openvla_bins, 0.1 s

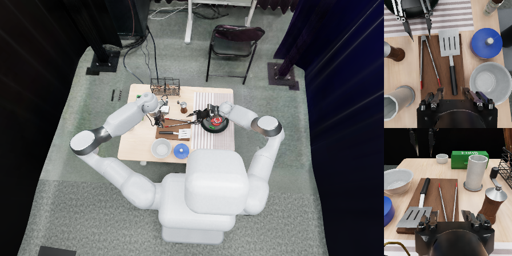R -29 -55 1392, -82 21 53, 0 -93 36, 51. L -185 -19 1292, 12 39 91, -12 92 -37, 37. Camera 1351, 1 -35 -94

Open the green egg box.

128 128 128 128 128 128 151 123 119 132 129 119 130 93
